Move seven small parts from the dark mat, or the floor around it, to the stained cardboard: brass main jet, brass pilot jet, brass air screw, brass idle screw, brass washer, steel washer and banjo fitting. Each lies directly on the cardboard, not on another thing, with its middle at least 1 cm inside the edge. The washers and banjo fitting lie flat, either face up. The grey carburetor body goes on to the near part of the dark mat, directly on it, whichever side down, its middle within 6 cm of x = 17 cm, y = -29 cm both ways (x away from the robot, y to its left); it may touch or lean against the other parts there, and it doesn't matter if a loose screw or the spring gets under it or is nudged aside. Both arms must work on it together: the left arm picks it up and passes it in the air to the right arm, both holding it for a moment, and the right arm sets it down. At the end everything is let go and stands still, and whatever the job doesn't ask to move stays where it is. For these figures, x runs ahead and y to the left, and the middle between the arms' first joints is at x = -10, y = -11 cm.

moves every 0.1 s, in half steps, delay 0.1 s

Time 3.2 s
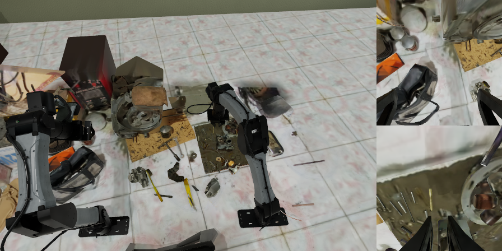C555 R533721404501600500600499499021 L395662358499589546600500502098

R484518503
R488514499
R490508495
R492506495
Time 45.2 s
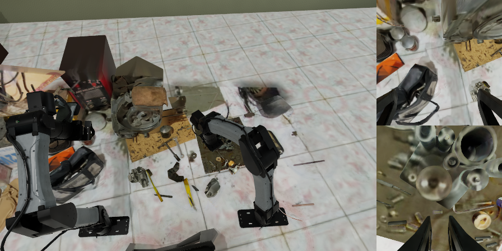C555 R527727377520597512554500416023 L395662358499589546600500502098

R498516502
R498516502
R498516502
R498516502
R498516502
R498514500
R500514500
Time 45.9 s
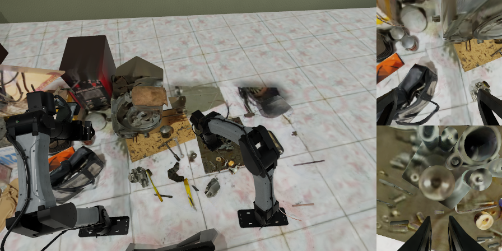C555 R527727377519597513554500416023 L395662358499589546600500502098

R500512500
R500508500
R500508498
R500508498
R502508498
R502508498
R502508498
R500506498
R500506498
R500506498
R502506498
R502506498
R502504500
R500504500
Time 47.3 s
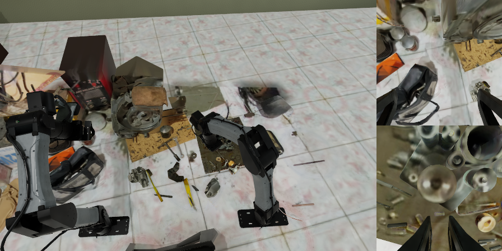C555 R527729377520597512554500416023 L395662358499589546600500502098

R498510500
R498514500
R498514500
R498516500
R498518502
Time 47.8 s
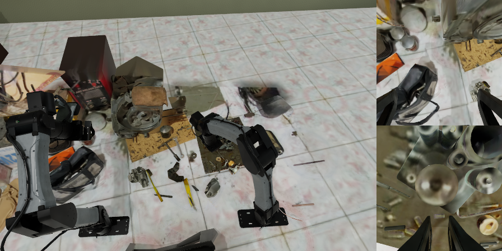C555 R527730377520597512554499416023 L395662358499589546600500502098

R500516502
R500518500
R500518500
R498520500
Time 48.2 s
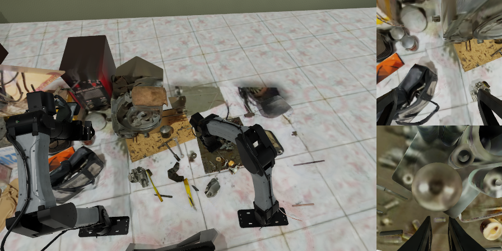C555 R527732377520597512554499416023 L395662358499589546600500502098

R500500500
R500500500
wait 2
R498500502502500500477
R498500502502500500477
R502502498498500500488
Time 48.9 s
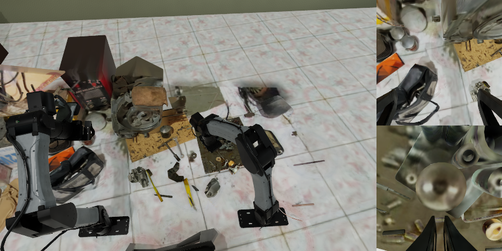C555 R526732378520597513554500416013 L395662358499589546600500502098

R502500498498500500488
R502500498500500500488
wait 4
R500476498
R500452498504500502490
R483430507515502513490
R464410517528504524490
R437420533536506529490
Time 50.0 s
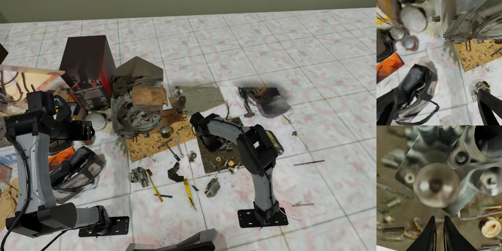C555 R526728378517597515554504416013 L395662358499589546600500502098

R416446541535506531490
R404476546532506529490
R426484540524506522490
R422486548526508522490
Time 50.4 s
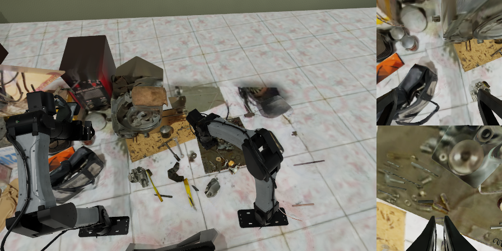C555 R516723381506596528552521417013 L395662358499589546600500502098

R415488553528508524490
R405486558532508527490
R398484562537508531490
R398480566543510534490
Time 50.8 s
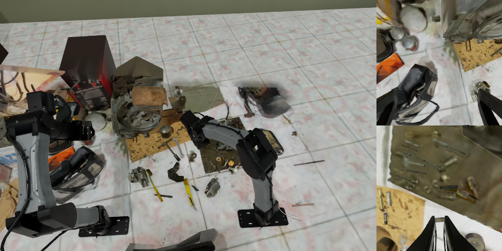C555 R505725385497593537547534418013 L395662358499589546600500502098

R415476559540510529490
R415480559540510529490
R415486559539510531490
R427490552536510527490
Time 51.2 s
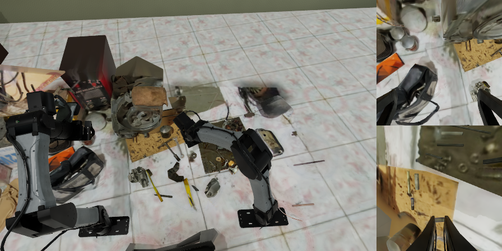C555 R493724392486585551539552424013 L395662358499589546600500502098

R428494550536510527490
R425490552538510529490
R438498549532508525490
R452508540525506518490
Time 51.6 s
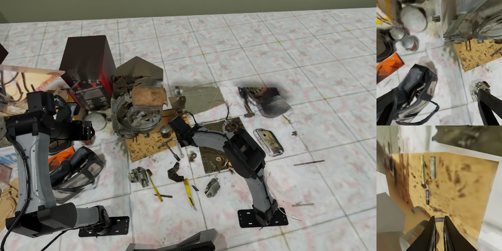C555 R484727397479576562531565431013 L395662358499589546600500502098

R469514533517506511490
R477516530513504509490
R482506525511504507490
R487500517510504505490
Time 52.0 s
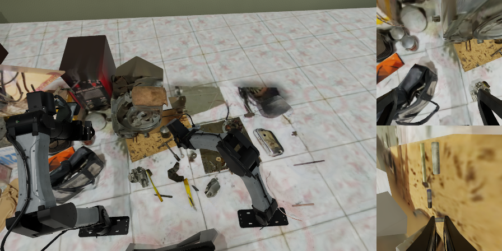C555 R481730400477572565528569433013 L395662358499589546600500502098

R491502513506504503490
R493502511506502503490
R493502509504502502514
R493502509504502502511
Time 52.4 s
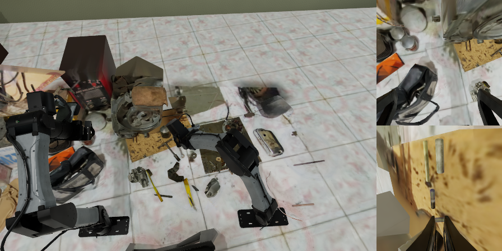C555 R481730400477571566527570434013 L395662358499589546600500502098

R495502508504502500509
R498510502
R498510502
R498510502
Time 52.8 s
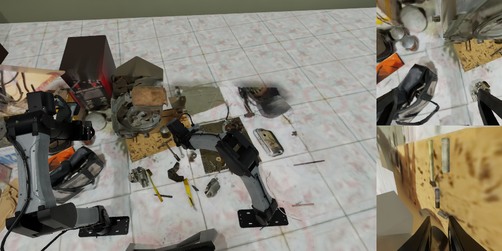C555 R480729401476570567526572435023 L395662358499589546600500502098

R498486502
R498462502
R501440494500498498500
R501418486500494496500
R504410480501480494500
R500402480501466492500
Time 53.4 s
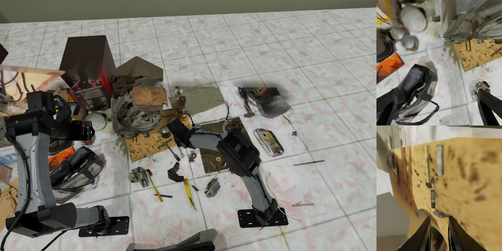C555 R483728398479574564531567432023 L395662358499589546600500502098

R508410477501456490504
R518430471499450486500
R535450469499446484505
R541468465498446482500
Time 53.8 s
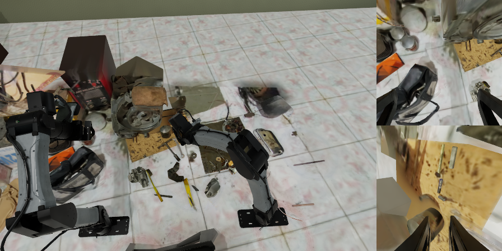C555 R486720394472578556550562439028 L395662358499589546600500502098

R539474463498444482500
R535470463497442484500
R533468463497440486500
R535466463497440486500
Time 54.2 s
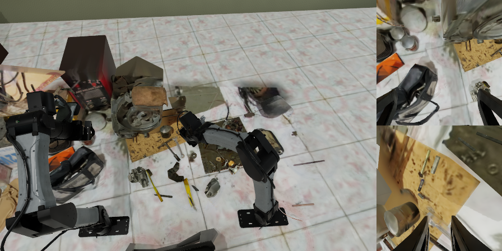C555 R494721389469584544570551450029 L395662358499589546600500502098

R535468463499442486506
R536472459497442484506
R538474459497440484505
R540474459497440484500
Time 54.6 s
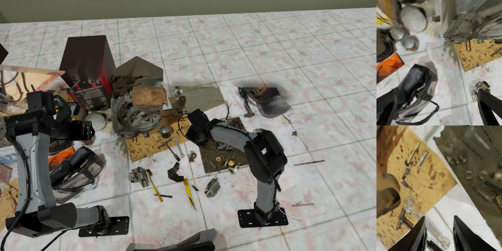C555 R501721384468589531585542468035 L395662358499589546600500502098

R542472459497442484500
R542472459497442484500
R542472459497442486500
R539472461497442486500
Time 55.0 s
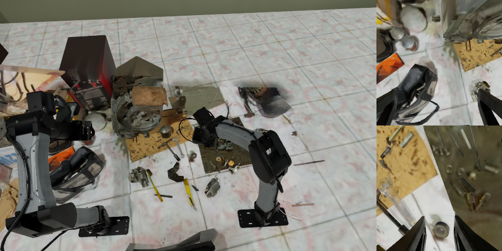C555 R510722378472594518595530489036 L395662358499589546600500502098

R539470465497442486506
R535468467497442486506
R535464471499442488505
R534464473499442488500
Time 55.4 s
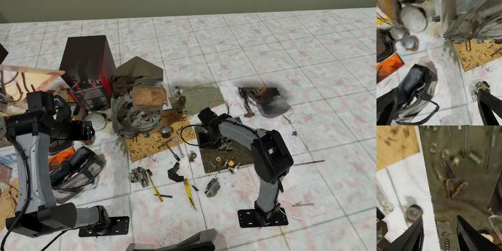C555 R517723372479598506597520513042 L395662358499589546600500502098

R536468473499442486500
R536468473497442486500
R538470475499444486500
R542472475497444484500
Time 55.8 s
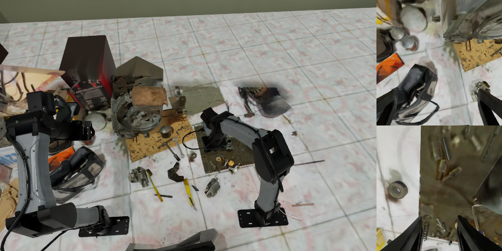C555 R523723368486599497592514537043 L395662358499589546600500502098

R544476476498444482506
R544476476498444482506
R546476476498444482505
R546478476498446482500
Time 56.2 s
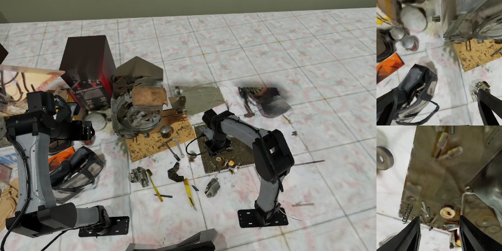C555 R529723363498600491580507560050 L395662358499589546600500502098

R548478474496446480500
R551480470496446480500
R540480475497460486500
R536484477495462486500
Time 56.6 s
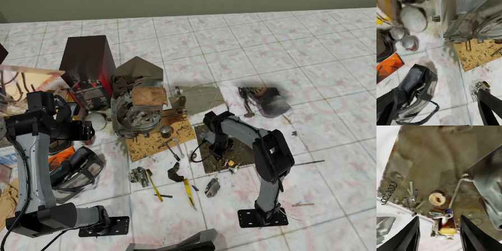C555 R536723360510599488564502576050 L395662358499589546600500502098

R530486482497462488500
R523488484497466488500
R517494483499476492500
R509494489500484496500
